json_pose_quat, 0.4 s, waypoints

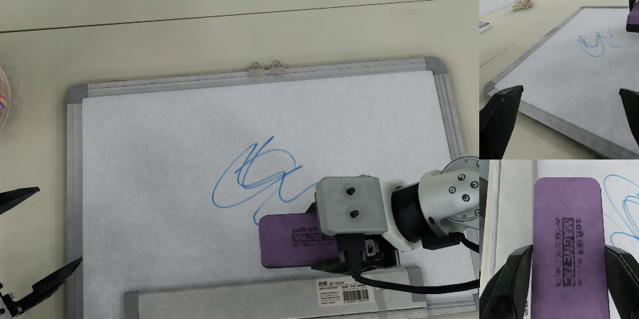R 212 -57 64, -3 69 -73, 100 0 -4, 49. L 232 206 85, 53 -82 -22, -85 -50 -17, 77. Camera 96 29 672, 32 -2 -95, -6 -100 0
{"right": {"position": [0.212, -0.057, 0.064], "rotation": [0.275, -0.662, -0.652, -0.247], "gripper": 0.049}, "left": {"position": [0.232, 0.206, 0.085], "rotation": [0.248, 0.653, -0.431, 0.572], "gripper": 0.077}}

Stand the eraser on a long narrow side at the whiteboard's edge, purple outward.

{"right": {"position": [0.217, 0.010, 0.090], "rotation": [0.391, -0.762, -0.498, -0.134], "gripper": 0.005}, "left": {"position": [0.227, 0.180, 0.105], "rotation": [0.211, 0.513, -0.626, 0.548], "gripper": 0.069}}
